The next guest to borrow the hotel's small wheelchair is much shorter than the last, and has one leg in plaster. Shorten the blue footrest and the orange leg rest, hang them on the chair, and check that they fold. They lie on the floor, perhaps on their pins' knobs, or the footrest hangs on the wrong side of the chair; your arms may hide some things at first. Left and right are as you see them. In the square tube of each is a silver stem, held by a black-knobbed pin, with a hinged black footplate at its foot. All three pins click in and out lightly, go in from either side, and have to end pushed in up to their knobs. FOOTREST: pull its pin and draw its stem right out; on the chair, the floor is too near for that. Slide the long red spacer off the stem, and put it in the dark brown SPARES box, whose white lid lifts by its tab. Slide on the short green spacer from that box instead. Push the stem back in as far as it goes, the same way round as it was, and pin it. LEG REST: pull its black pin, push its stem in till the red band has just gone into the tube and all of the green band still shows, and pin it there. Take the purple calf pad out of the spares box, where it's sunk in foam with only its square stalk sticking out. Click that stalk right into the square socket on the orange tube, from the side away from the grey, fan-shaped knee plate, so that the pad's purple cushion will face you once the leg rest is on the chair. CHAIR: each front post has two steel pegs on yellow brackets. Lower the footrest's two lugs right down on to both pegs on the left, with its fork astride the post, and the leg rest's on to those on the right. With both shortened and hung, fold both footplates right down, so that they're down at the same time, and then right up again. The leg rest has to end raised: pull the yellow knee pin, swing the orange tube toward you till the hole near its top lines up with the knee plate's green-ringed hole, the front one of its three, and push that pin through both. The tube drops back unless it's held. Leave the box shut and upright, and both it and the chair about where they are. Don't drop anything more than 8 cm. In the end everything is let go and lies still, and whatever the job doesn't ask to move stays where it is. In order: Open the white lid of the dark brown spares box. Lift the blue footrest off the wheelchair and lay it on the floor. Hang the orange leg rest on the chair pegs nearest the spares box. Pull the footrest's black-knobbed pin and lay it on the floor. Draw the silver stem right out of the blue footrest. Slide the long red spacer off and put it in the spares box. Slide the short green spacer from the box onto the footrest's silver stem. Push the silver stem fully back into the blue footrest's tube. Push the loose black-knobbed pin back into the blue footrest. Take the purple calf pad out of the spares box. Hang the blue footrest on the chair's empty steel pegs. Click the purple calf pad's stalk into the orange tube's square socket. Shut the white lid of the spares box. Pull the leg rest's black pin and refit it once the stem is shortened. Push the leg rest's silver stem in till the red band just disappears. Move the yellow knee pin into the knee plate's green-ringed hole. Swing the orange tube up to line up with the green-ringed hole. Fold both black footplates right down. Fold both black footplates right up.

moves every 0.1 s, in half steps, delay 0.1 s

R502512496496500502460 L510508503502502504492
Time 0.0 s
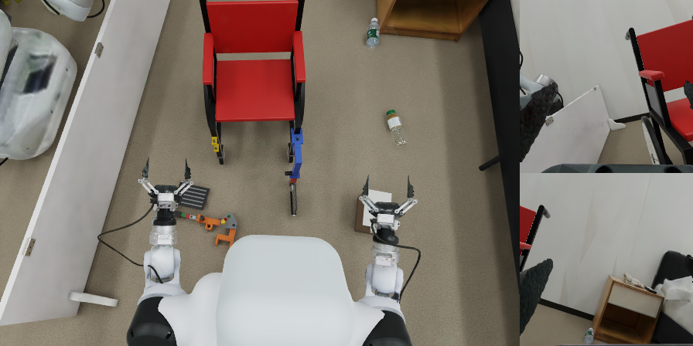C570 R583722338501458591593467483101e558744183 L430723353505469595596527504101e435746191

R506524494494502502460 L518514505503504508492
R511554483486502507460e540464467 L543536513505508518494e441500516
R516578475481504511460e553450456 L563548518508514526500e424504530
R514606469473504512460 L586570524508518531500
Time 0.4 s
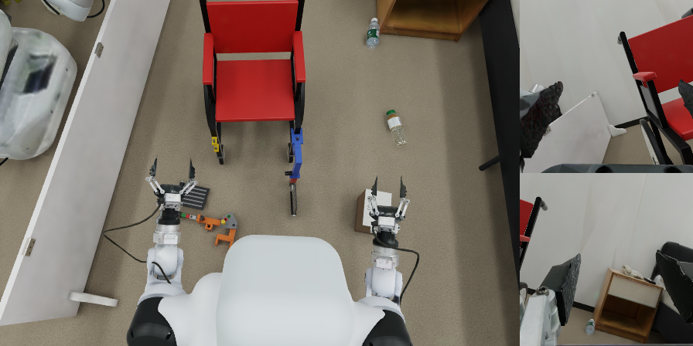C570 R585728336505463593594470483055e560741180 L436726354512466593593536501094e430747194

R518616465469504514460 L590576528511518535500
R523620460469506514467e540448465 L592580529511520535500e449524566
R523620460469506514480e552448470 L590580530511520537500e435518571
R517624461469504514494 L594580527511520539500
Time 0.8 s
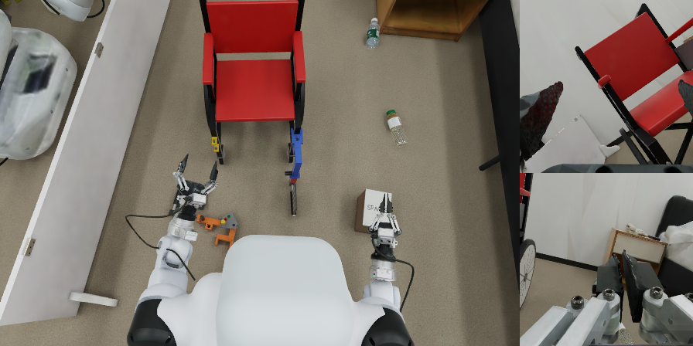C570 R590750329511483598596476485003e567731172 L455740359533464587580559494094e422752205

R519622461469504516500 L594580527513520537500
R521620460469504516500e529472490 L592578527513518535500e464518583
R521618460471506514500e534476494 L590578530511518535500e452512590
R521620458469506514500 L594580525511520539500
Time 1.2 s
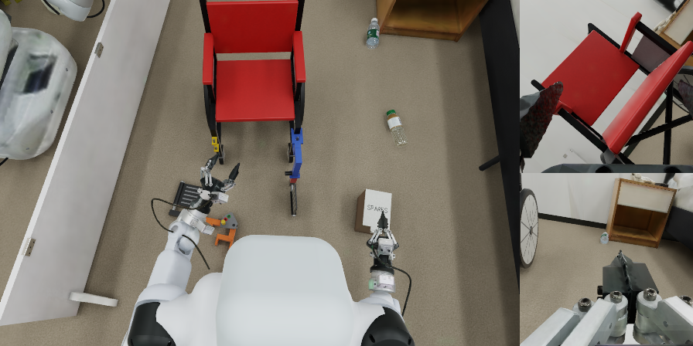C570 R594773322515505599598485486000e572725169 L475755364554468578560579491094e416756220

R521620458469504514500 L594578527513520537500
R521616458471504514500 L592576527513520537500e483508593
R521618458471506514500 L592576529511518537500e477502598
R521618460471506514500 L592576527511520539500
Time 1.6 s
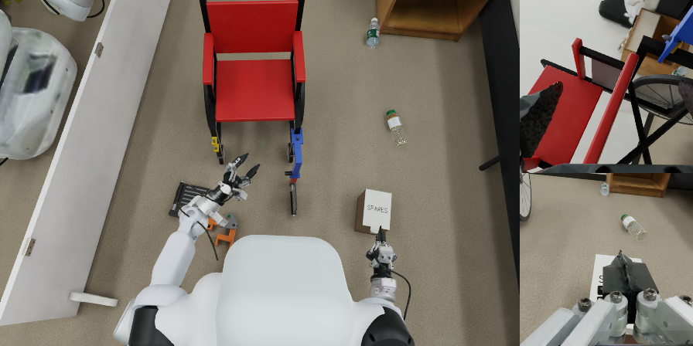C570 R599797313517527595598492484000e576724170 L494770369572479566535594492094e413758238

R524614464471506514500 L596576523513520537500
R522602466473504514500 L582568524510516533500
R518590471477504512500 L572562523508514529500e508494580
R513562481484502507500 L549544517508510522500e498490562
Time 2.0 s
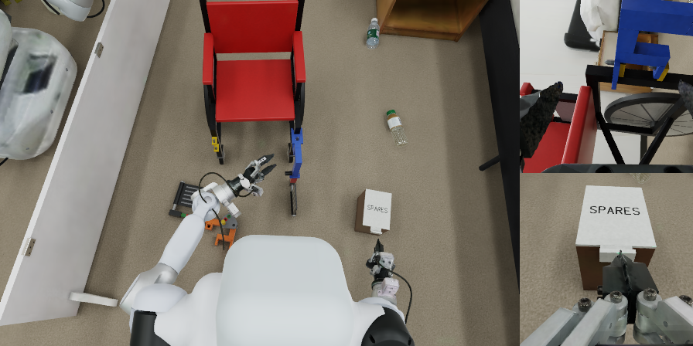C570 R603818306517547587598499481000e579726172 L512784374583494555509600497094e414759254

R507540487490502505500 L531528510505508514500
R504518496 L512516503500504506500
R500508500 L504506502
hold
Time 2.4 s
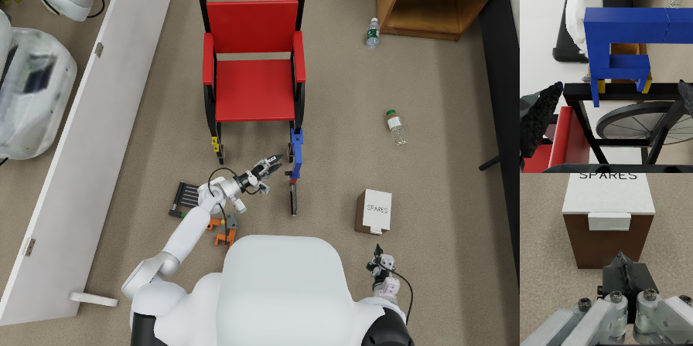C570 R604825304517553583598500480000e580727174 L518789376586499551501600500094e415758262

hold
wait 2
R501512518 L506500504
R504522534 L511500507
R505526546 L523500516
